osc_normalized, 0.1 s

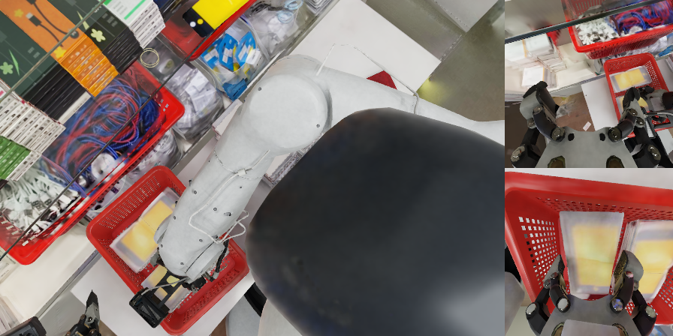R 269 168 40, 0 31 -95, 100 0 0, 96. L 359 334 224, 79 -25 -56, -29 -96 1, 120. Camera 169 49 1100, 13 -14 -98, -74 -67 0

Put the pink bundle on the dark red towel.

[0.004, -0.001, 0.007, 0.000, 0.000, 0.000, -0.61, 0.000, 0.000, 0.000, 0.000, 0.000, 0.000, -1.00]
